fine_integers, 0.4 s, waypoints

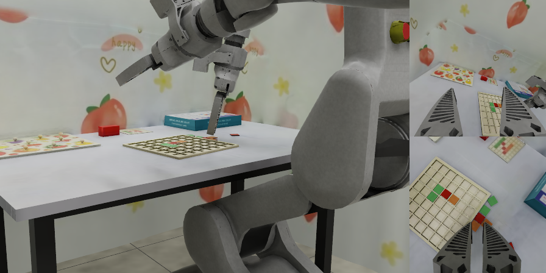R 527 -66 32, 16 16 -97, 71 -71 0, 28. L 369 240 207, 94 -4 -34, 8 -94 34, 119. Camera -440 707 230, 78 -60 -18, -61 -79 1
52748,-6608,3240,-28053,-11623,-3170,2835,36873,23998,20690,23622,3914,16422,11857

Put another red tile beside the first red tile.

54644,-16412,2821,-25721,-15726,-2827,2906,36873,23998,20690,23622,3914,16422,11857
